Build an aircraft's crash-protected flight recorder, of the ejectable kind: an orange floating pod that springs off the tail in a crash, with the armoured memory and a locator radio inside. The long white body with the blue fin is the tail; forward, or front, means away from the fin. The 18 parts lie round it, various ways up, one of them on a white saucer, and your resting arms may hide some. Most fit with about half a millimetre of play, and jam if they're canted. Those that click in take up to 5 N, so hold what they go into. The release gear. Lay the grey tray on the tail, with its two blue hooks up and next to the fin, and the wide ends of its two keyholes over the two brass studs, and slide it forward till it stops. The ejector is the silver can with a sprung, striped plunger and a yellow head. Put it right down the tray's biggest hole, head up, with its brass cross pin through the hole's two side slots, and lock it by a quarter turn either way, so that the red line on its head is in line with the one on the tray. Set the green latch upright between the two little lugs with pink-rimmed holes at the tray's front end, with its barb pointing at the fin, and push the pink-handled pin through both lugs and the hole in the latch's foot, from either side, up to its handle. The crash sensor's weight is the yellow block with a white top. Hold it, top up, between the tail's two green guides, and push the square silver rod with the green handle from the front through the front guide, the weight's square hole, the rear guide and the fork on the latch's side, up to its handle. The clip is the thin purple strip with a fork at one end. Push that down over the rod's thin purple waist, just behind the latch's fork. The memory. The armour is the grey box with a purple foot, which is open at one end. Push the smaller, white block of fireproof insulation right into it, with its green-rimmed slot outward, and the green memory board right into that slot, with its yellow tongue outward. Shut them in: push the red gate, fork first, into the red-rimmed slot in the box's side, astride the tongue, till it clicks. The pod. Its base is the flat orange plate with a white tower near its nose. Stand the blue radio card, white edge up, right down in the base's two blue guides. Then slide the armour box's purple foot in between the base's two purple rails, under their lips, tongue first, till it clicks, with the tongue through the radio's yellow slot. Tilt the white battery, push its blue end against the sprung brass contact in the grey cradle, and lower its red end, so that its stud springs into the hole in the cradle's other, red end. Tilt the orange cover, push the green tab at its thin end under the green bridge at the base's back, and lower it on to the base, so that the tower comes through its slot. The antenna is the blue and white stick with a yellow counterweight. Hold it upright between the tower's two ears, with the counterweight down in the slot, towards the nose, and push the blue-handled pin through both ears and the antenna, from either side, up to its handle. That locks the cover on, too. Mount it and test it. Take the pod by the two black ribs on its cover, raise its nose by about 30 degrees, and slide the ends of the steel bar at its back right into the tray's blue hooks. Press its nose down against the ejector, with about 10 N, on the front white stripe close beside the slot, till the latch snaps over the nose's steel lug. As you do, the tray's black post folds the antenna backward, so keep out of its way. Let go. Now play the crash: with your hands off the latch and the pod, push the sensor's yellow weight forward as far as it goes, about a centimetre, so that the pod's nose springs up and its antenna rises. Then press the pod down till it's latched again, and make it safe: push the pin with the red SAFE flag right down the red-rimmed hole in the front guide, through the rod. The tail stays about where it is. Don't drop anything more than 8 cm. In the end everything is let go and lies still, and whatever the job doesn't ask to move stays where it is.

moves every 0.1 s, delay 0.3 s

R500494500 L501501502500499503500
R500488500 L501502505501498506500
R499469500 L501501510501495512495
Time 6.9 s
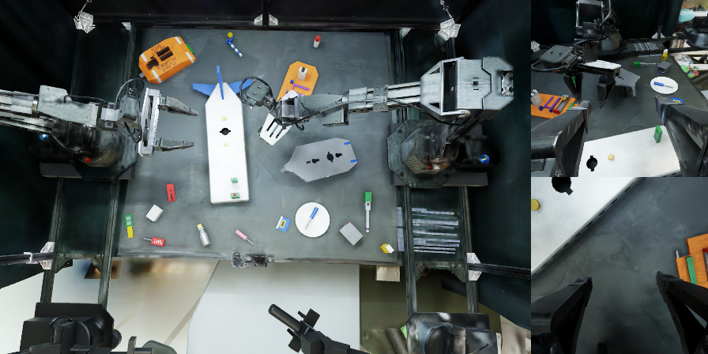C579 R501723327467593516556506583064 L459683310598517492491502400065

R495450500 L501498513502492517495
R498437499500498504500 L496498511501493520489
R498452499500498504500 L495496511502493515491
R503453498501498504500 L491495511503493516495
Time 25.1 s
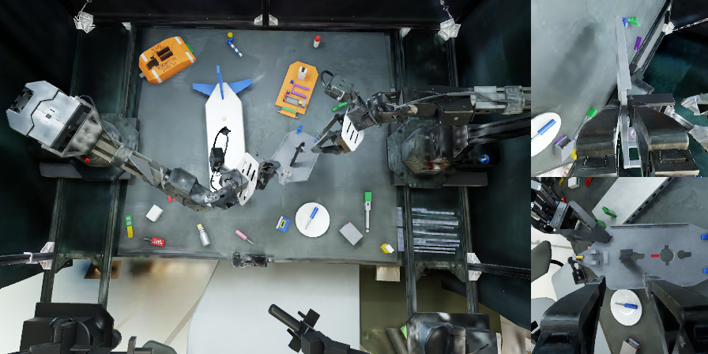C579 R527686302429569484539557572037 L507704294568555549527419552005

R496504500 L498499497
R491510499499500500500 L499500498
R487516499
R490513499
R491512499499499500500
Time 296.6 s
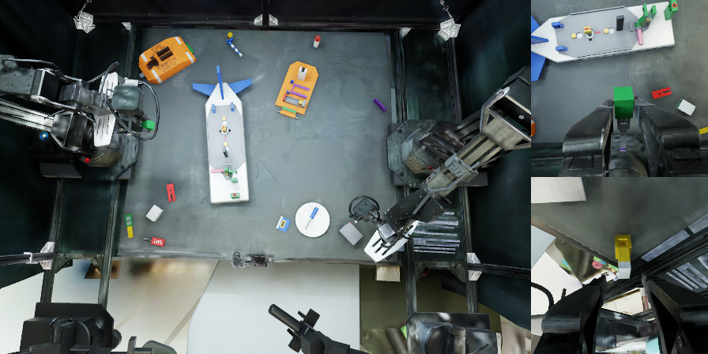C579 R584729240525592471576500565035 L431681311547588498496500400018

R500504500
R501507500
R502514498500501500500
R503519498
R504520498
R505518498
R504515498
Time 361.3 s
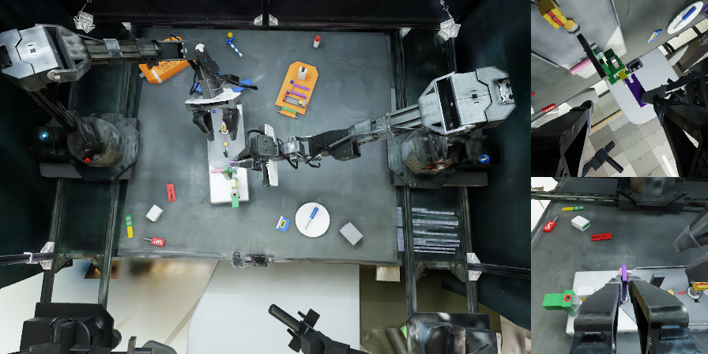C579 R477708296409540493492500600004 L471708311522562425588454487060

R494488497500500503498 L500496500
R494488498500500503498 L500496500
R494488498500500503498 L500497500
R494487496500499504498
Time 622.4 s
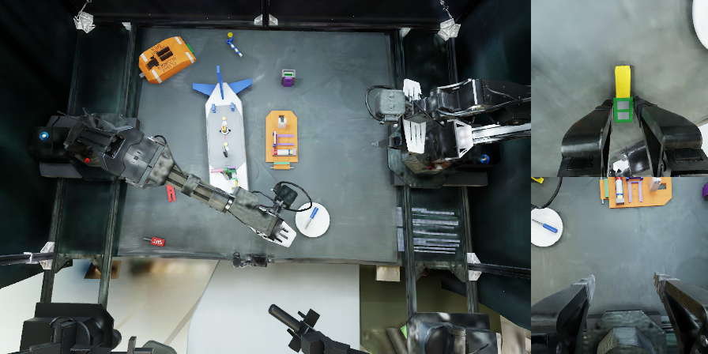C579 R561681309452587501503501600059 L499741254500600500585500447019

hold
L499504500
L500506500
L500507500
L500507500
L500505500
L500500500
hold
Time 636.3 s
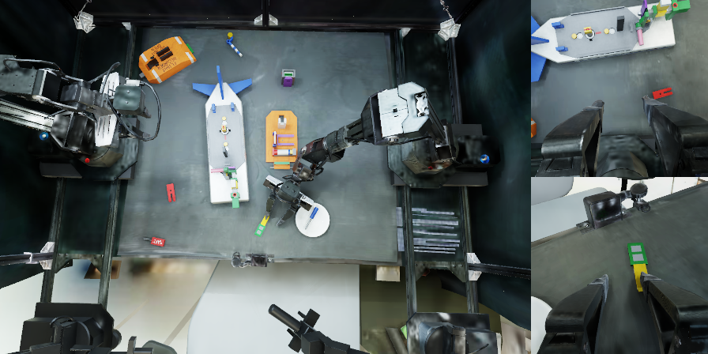C579 R503740259453537420414500551032 L431681311547588499496501400038

R504483507
R503488503
R502491502
R501492501
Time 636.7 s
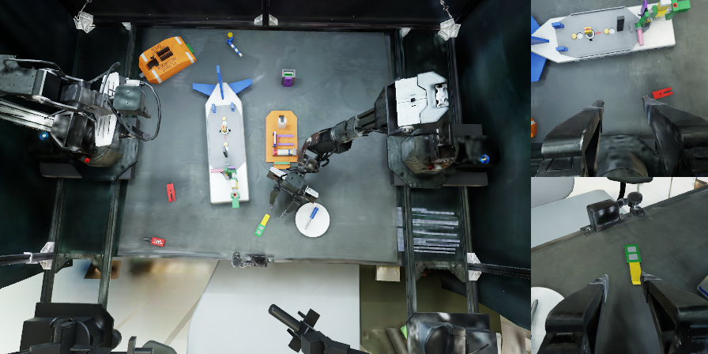C579 R505734264453538420414500551032 L431681311547588499496501400038

R501492502
R500492502
R500492502
R500492502
R500492501
R500492501
R500494501
R500496501
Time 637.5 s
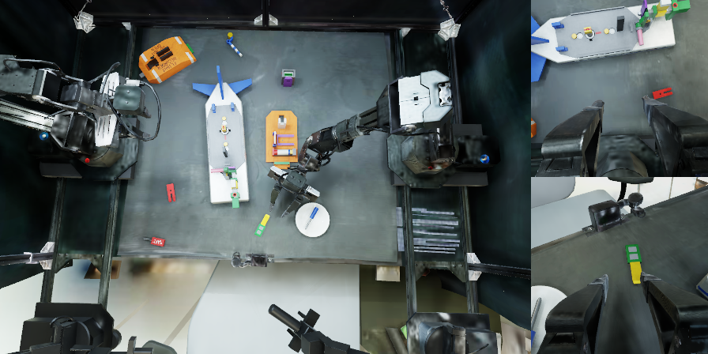C579 R506733264453538420414500551032 L431681311547588499496501400038

R500498501
hold
hold
hold
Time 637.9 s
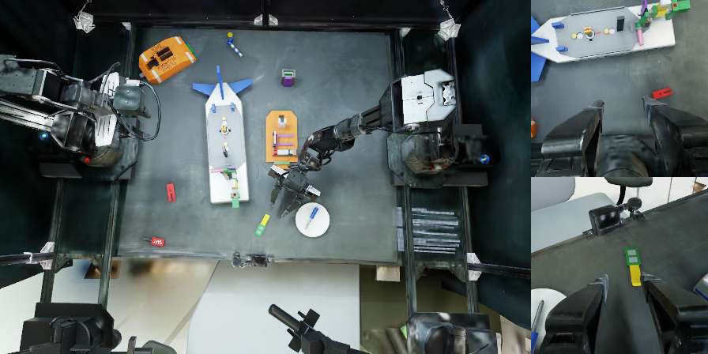C579 R506731265453537420414500551032 L431681311547588499496501400038

R496502501
R494505500500498500500
R488511499501497499500
R484517498501496499500
R484518498501497499500
R487517496
R491514495
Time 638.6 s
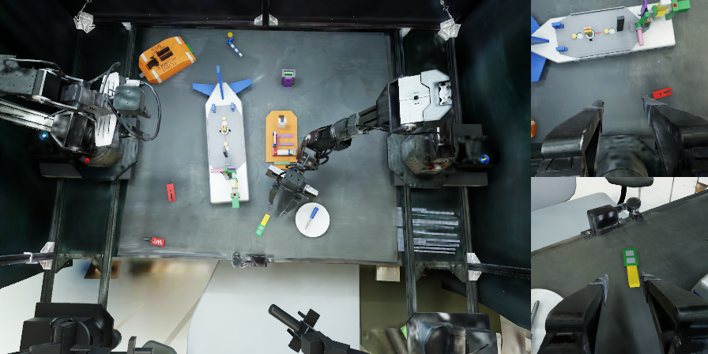C579 R505732265454537419413500550032 L431681311547588499496501400038

R493513494
R495512493
R495511492
R496510492501498501500
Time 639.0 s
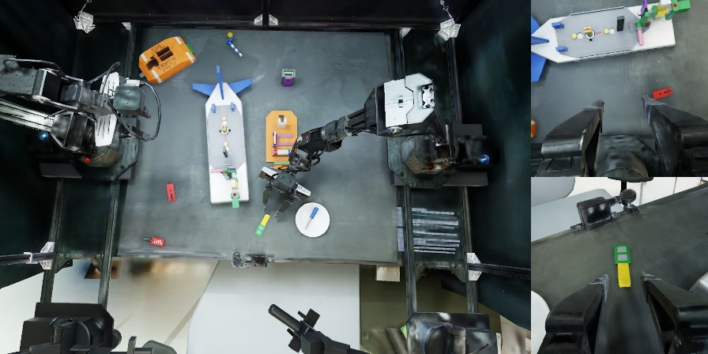C579 R500737265455538419413501549032 L431681311547588499496501400038

R496510493
R496509493
R497508494
R499507495
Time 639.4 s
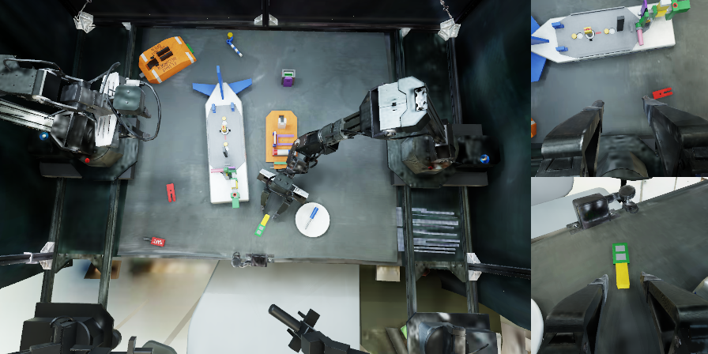C579 R499739263456538419413502549032 L431681311547588499496501400038

R499505495
R499505496
R499505496
R499505496
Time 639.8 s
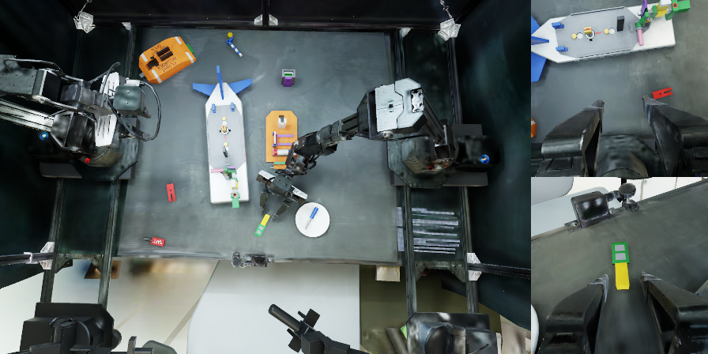C579 R499740263456538419413501548032 L431681311547588499496501400038

R499505496
R499505496
R499505496
R499505496
R499505496
R499505496
R499505496
R500503496
R500502498
R500502499
R500502499
R501502499
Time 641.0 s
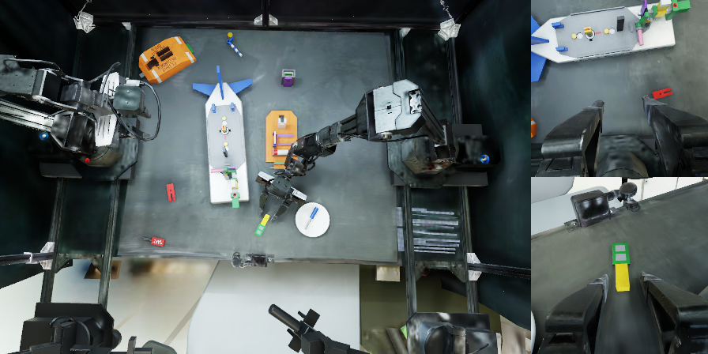C579 R498740262456538419412501548032 L431681311547588499496501400038

R501502499
hold
R501502499
hold
R501502499
R501502500
R501502500
R501502500
R501503500
R501503500
R501502500
R501502500
R501504500
R501503500
R501504500
R501504500
R501504500
R502504500
R502504500501499499468
R502504500501499499468
R500503502501500499482
R500504504
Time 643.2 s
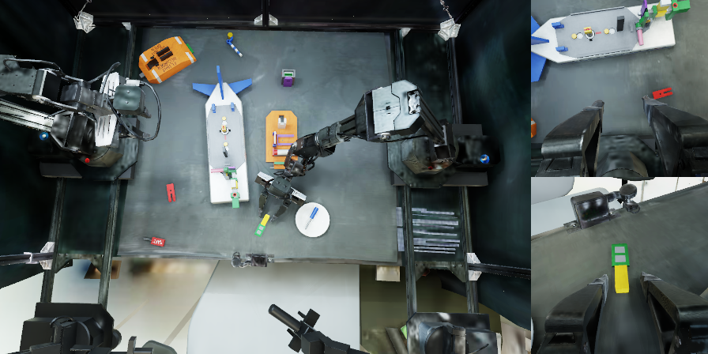C579 R498740261456537418412500547025 L431681311547588499496501400038

R500504504
R500504504
R500504504
R500504504
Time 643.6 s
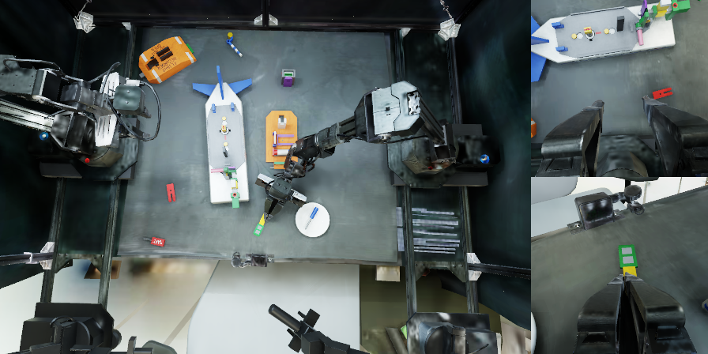C579 R499740260457537418411500546000 L431681311547588499496501400038

R500504504
R500504504
R500500500500500500500
hold
hold
R500501502
R500501502
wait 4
R500501501500500500532
R500501501500500500532
R500501500500500500523
R501501500500500500505
hold
hold
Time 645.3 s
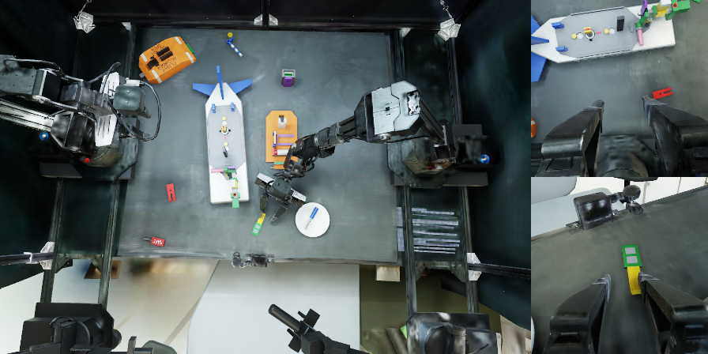C579 R498740261457537418411499546029 L431681311547588499496501400038

hold
R502498502
R503495504
R506488508
R508480513
R508474516
R506471516
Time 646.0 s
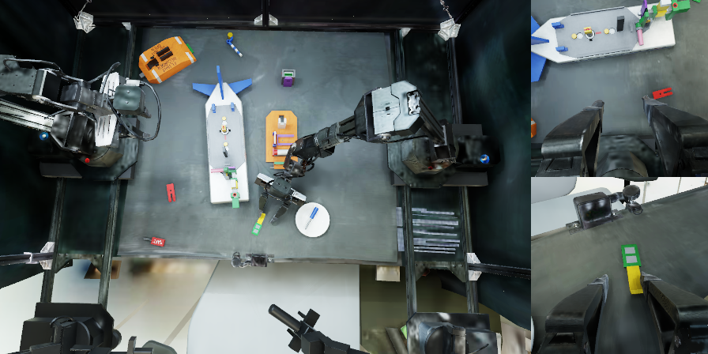C579 R499740261458537418411499545032 L431681311547588499496501400038

R505476511
R504483507
R502488503
R501491502
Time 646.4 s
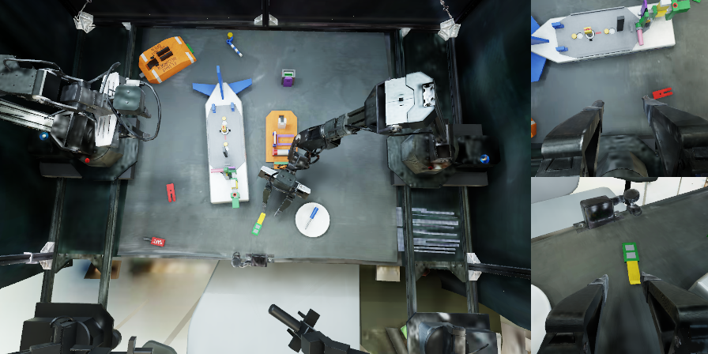C579 R501735266458538418411499545032 L431681311547588499496501400038

R500491501
R500491501
R500491501
R500491501
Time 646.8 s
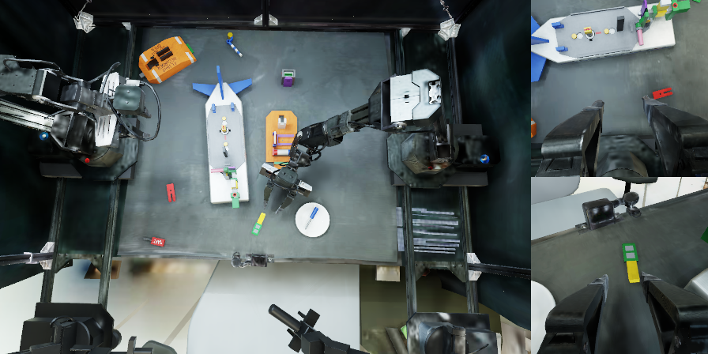C579 R502734267458538418411499545032 L431681311547588499496501400038

R500491501
R500491501
R499493501
R499496501
R500498500
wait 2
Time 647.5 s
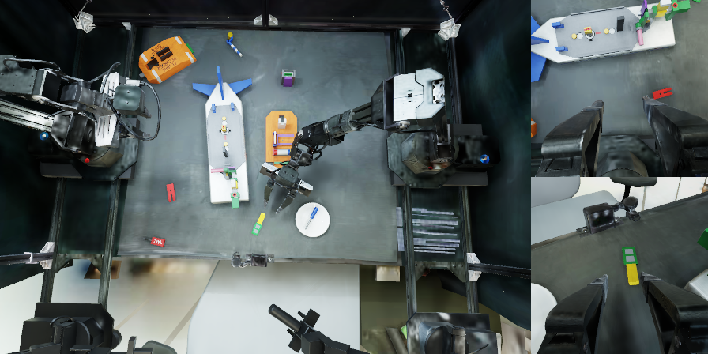C579 R502732267458538418411499545032 L431681311547588499496501400038

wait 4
R501499499500503497500
R503497498500506494500
R508495492499514487500
R513494485498520482500
R517494477497523478500
R518496475496525476500
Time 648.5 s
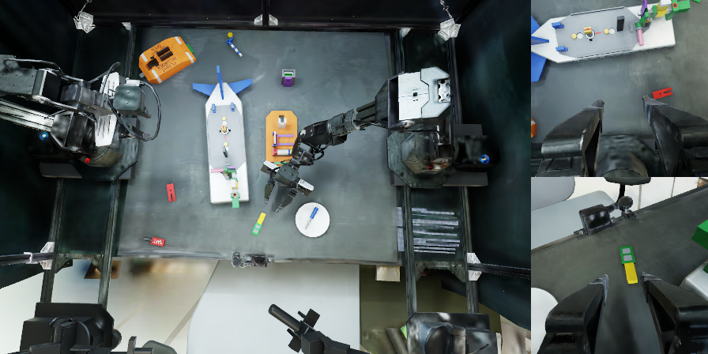C579 R502730268454539420415505552032 L431681311547588499496501400038

R515496474495527476500
R510496474494528477500
R504495478492528478500
R500496481492528479500
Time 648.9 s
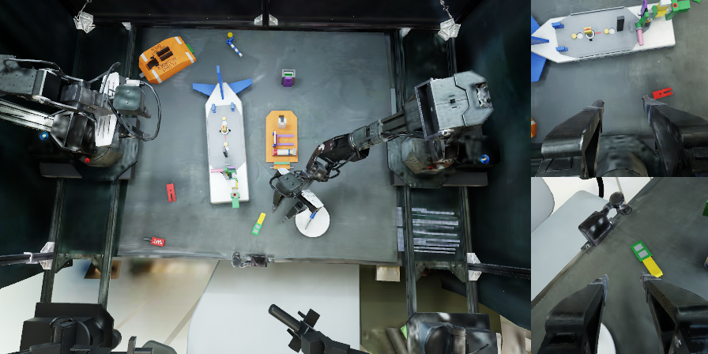C579 R507728261443549434439529574032 L431681311547588499496501400038

R494496488492529480500
R488493490491530482500
R486494495490530482500
R486495498489530482500
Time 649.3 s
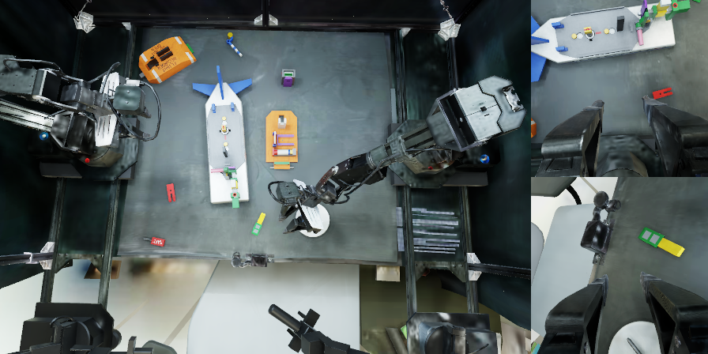C579 R509727255437561451481549585032 L431681311547588499496501400038

R487495501490529482500
R488496502490529482500
R490499504490528482500
R491501504491527482500
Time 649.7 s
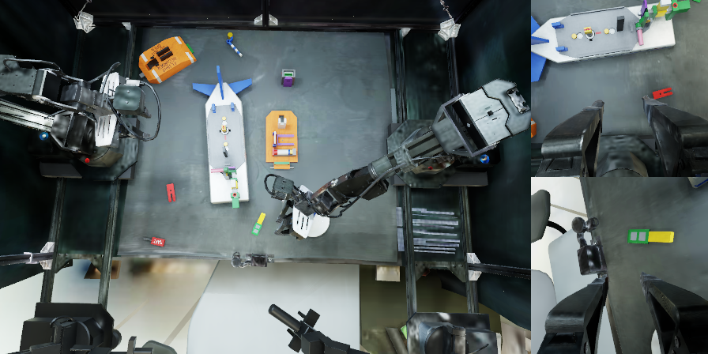C579 R505725255437570468528559575032 L431681311547588499496501400038

R493505505490527481500
R494506507490528480500
R495507509489528480500
R495508510489528480500
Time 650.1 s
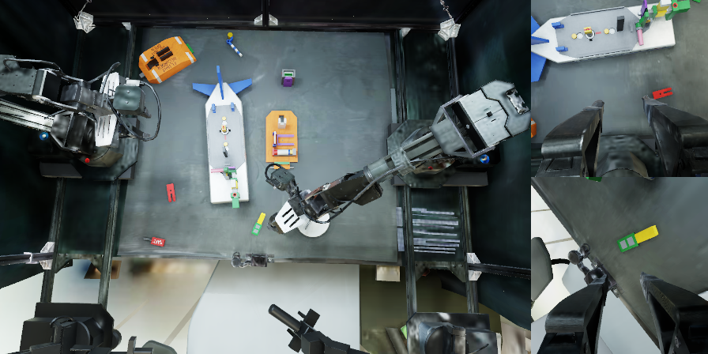C579 R503724258444580479566558548032 L431681311547588499496501400038

R495508509488527479500
R495509508488527479500
R495509507487527479500
R495510506487527479500
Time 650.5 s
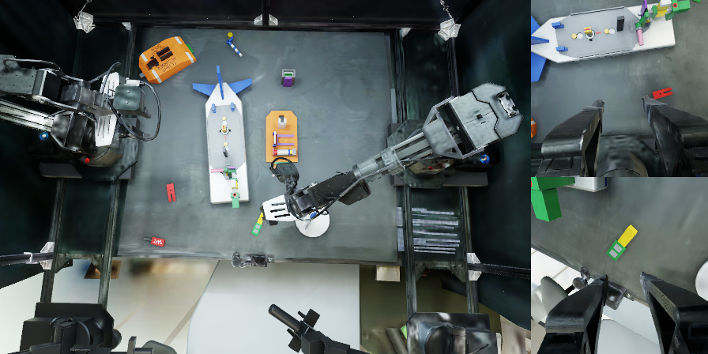C579 R502725261458589484589544510032 L431681311547588499496501400038

R494509504487524480500
R493509503488522481500
R494508501492515487500
R496507500496508492500
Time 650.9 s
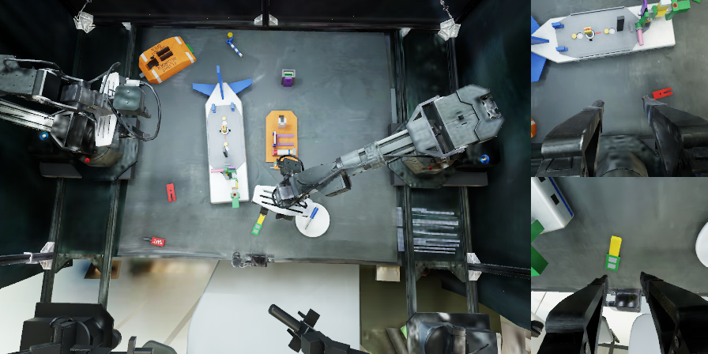C579 R501727264475595480594518471032 L431681311547588499496501400038

R497505498498503496500
R497503498
R497504499
R497503499
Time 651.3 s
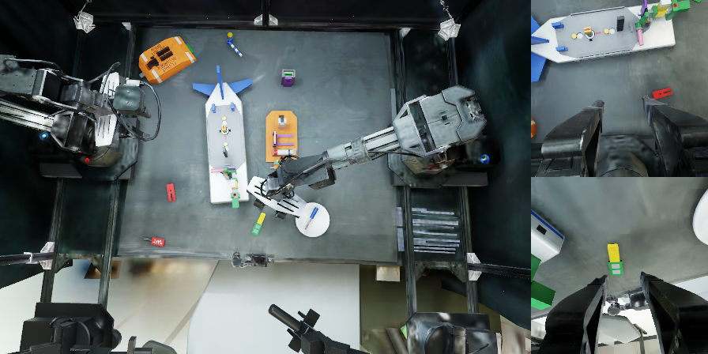C579 R500729265484595474588501452032 L431681311547588499496501400038

R497503500
R497503500
R497504500
R497503500
R497503500
R497503500
R497503500
R497503500
R497504500
R497503500
R497503500
R498503500
R498503500
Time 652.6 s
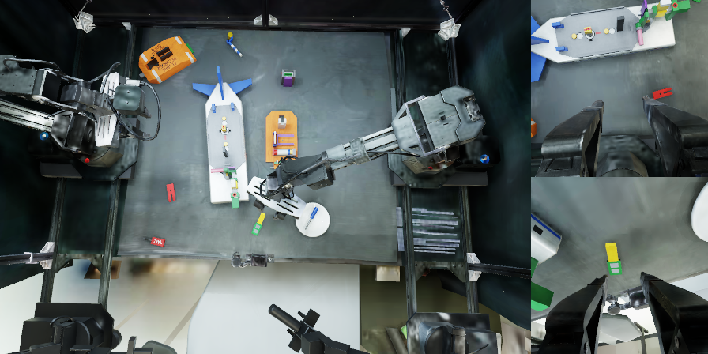C579 R500729264485595473587500451032 L431681311547588499496501400038

R498502500
R498502500
R498502500
R498502500
R498502500
R498502500
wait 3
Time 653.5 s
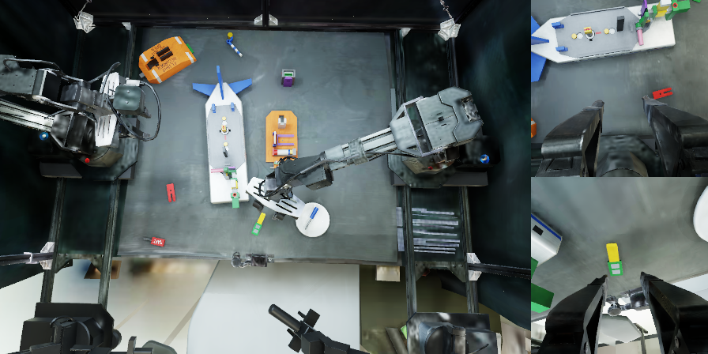C579 R500729264485595473587500452032 L431681311547588499496501400038

hold
hold
hold
hold
R499504500501498500500
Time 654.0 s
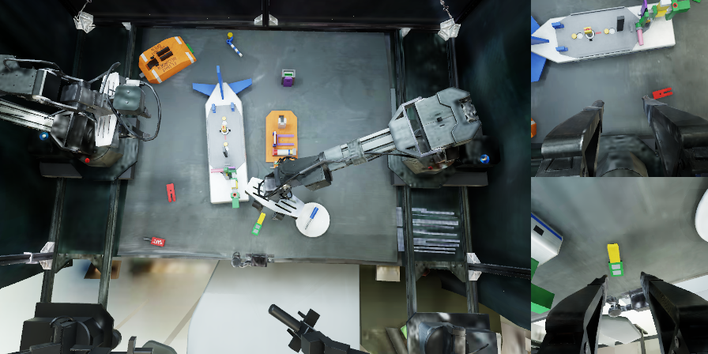C579 R500729264486595474588500452032 L431681311547588499496501400038

R497507500
R494513500500496500500
R492516500500495500500
R492516500500495501500
R495509501
R497508500
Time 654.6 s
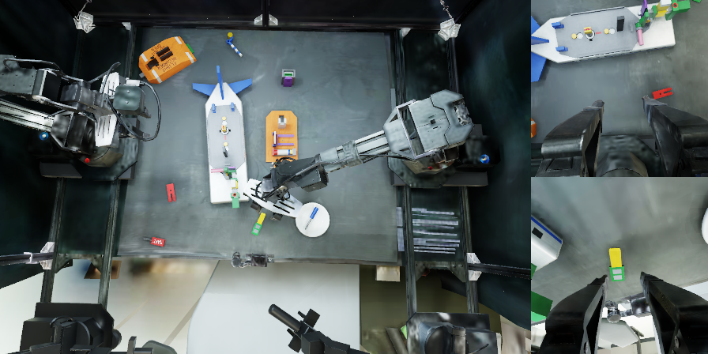C579 R498733264487596474589500455032 L431681311547588499496501400038

R497508500
R498509499
R498507499
R498507498
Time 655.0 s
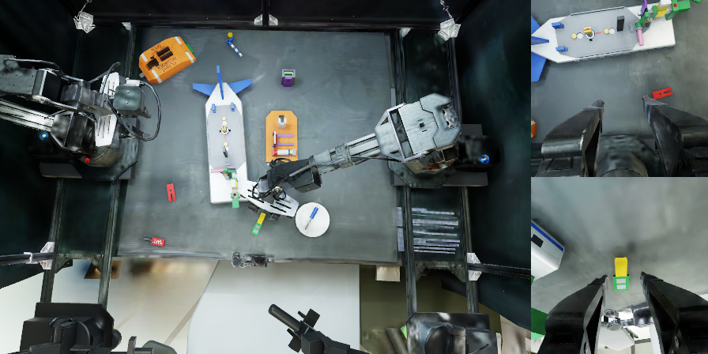C579 R497737264488596474591500458032 L431681311547588499496501400038

R499505498
R499505499
R499504499
R499503499
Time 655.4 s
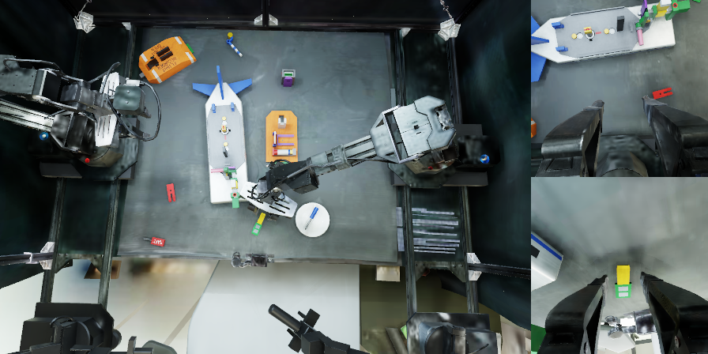C579 R496740264488596474591500457032 L431681311547588499496501400038

R500501498
R500499498
hold
hold
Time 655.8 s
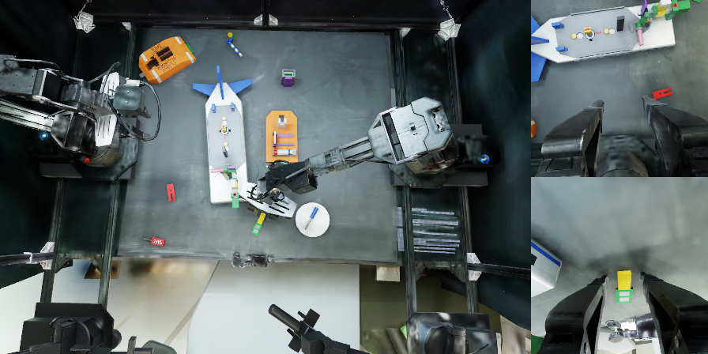C579 R496742264488596474590500457032 L431681311547588499496501400038

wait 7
R500501500
hold
hold
hold
R500507500
R501509500
R502510500
R503509500
